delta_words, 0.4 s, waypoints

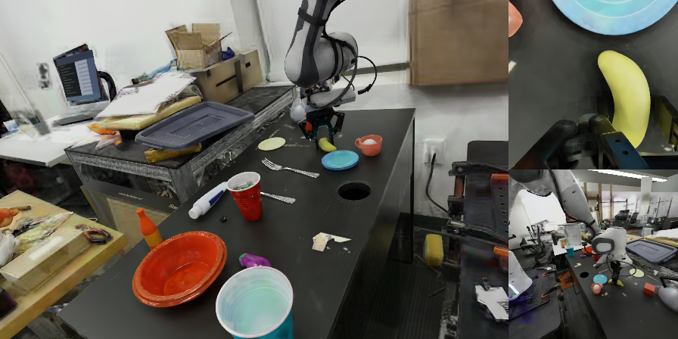R 123 417 858, 0 100 0, -100 0 -6, 43. Camera 433, -11 47 88, 97 23 0

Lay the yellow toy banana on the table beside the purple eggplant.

R left 2 down 1 away 1 tipaway 0 close 43
